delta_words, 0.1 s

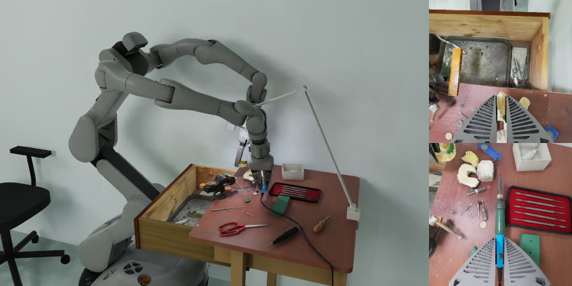R 206 761 1554, 15 95 27, 97 -9 -23, 14. L 107 747 1777, -23 97 -1, 24 6 97, 17. Camera 822, 0 34 94, 100 0 0

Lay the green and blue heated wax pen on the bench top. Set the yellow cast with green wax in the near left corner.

R up 1 away 6 cw 1 close 6 L right 3 away 10 cw 2 close 5
